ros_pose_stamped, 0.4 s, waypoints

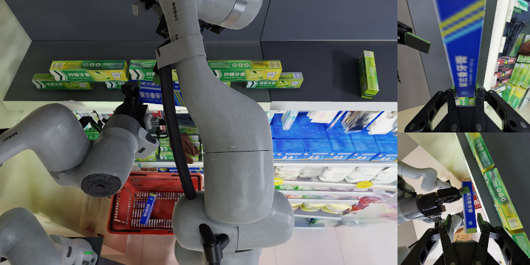R 367 -129 683, -12 45 -89, 91 -30 -28, 70. L 377 -51 596, 94 -4 -34, -34 -5 -94, 48. Camera -105 -222 1175, 51 0 -86, 0 -100 0
right_pose: {position: {x: 0.3668, y: -0.1290, z: 0.6834}, orientation: {x: -0.803, y: -0.545, z: -0.080, w: 0.226}}
right_gripper: {position: 0.0700}
left_pose: {position: {x: 0.3772, y: -0.0508, z: 0.5958}, orientation: {x: -0.585, y: 0.573, z: -0.426, w: 0.385}}
left_gripper: {position: 0.0478}

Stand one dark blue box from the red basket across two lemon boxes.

right_pose: {position: {x: 0.3680, y: -0.1292, z: 0.6840}, orientation: {x: -0.802, y: -0.547, z: -0.080, w: 0.225}}
right_gripper: {position: 0.0706}
left_pose: {position: {x: 0.3743, y: -0.0462, z: 0.6127}, orientation: {x: -0.559, y: 0.577, z: -0.433, w: 0.409}}
left_gripper: {position: 0.0079}
